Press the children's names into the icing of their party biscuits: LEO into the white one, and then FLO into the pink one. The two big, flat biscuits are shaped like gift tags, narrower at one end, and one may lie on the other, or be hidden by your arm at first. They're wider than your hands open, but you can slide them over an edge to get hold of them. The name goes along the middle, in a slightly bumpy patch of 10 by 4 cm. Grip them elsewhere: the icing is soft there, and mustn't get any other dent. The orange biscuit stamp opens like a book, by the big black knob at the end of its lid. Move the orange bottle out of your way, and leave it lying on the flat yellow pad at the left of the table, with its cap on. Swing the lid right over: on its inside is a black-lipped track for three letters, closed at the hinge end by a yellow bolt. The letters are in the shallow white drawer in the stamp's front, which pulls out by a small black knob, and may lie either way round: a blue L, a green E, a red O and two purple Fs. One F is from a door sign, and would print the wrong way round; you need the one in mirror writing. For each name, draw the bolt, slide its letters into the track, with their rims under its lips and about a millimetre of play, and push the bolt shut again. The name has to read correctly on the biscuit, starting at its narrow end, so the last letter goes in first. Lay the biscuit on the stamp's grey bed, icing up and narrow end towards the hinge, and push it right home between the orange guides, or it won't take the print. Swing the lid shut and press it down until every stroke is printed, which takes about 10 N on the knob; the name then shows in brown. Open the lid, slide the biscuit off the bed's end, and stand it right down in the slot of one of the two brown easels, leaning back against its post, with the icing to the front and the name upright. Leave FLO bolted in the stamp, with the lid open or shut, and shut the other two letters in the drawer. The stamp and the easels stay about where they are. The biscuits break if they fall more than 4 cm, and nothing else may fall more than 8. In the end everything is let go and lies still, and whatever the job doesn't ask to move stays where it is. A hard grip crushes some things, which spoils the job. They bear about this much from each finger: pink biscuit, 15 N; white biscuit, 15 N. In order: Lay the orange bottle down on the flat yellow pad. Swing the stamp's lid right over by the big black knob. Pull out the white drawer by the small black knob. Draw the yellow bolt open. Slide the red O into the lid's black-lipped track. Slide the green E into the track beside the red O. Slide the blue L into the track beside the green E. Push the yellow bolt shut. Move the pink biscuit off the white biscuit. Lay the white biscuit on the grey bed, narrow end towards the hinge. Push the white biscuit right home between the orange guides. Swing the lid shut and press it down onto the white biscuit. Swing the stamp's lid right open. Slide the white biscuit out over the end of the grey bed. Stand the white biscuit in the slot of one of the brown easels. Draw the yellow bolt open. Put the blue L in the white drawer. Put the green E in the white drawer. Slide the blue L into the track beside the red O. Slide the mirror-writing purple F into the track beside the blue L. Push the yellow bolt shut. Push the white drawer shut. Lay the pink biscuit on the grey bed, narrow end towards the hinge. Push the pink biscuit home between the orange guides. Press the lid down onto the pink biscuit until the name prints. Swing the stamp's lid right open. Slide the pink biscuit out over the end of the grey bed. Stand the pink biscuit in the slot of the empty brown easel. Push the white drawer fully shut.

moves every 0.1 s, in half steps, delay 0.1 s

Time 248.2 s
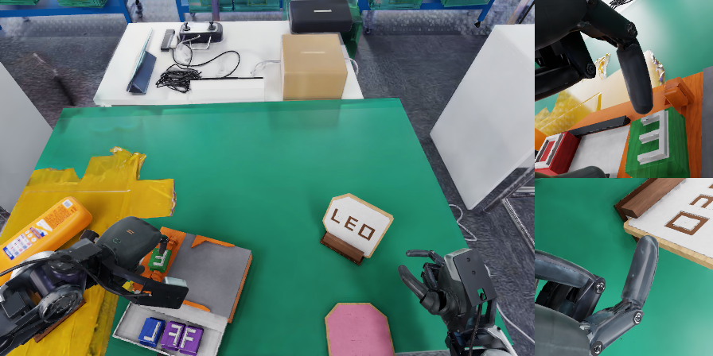C553 R569644306421530554561527574036e608614206 L440654312498600507442504419040e386611240

L502498510484444483505
L503498505489458486500
L501498504492472490500
L500500502495488495500e538520486
Le533518485
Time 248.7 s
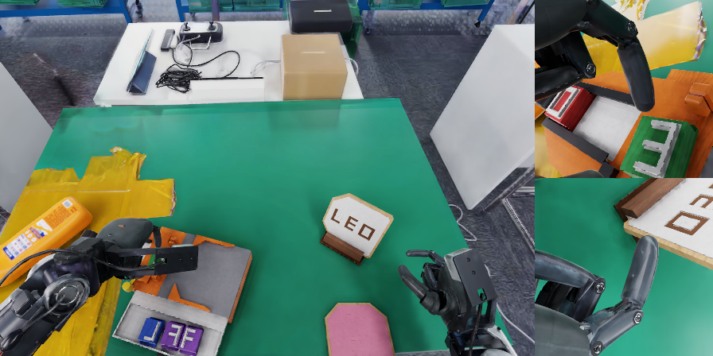C553 R569644306421530554561527574036e608614206 L440654314506600499471501404042e395617236

L503502497
hold
hold
hold
L497520513504498507500
L491544524508498517500
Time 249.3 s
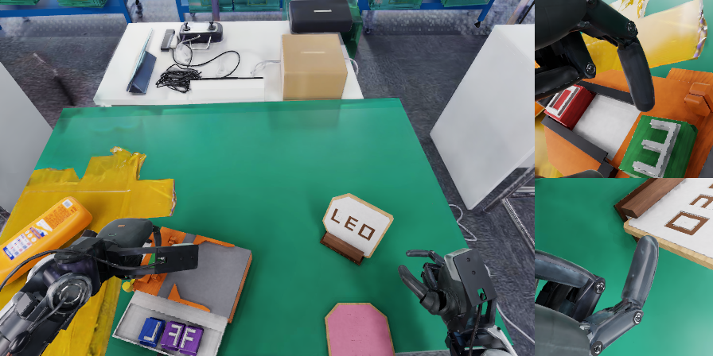C553 R569644306421530554561527574036e608614206 L439656315505600500472501404042e399619235

L496538511503500512500
L502522498e526512488
L503508497e529514483
L503506495
hold
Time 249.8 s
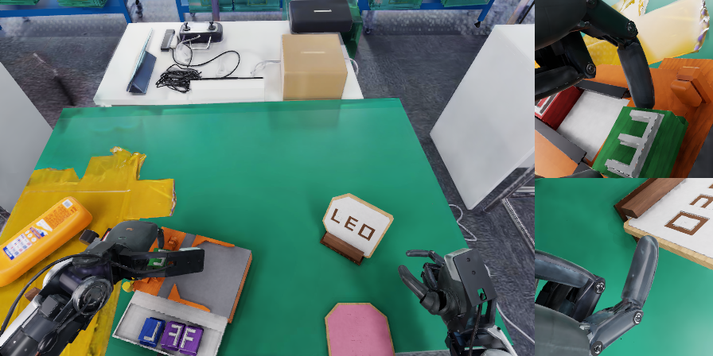C553 R569644306421530554561527574036e608614206 L439661316499600501472501404042e403621235

L500498500
Le513506493
Le513506493
L502500498500500498460
L500500500500500500460
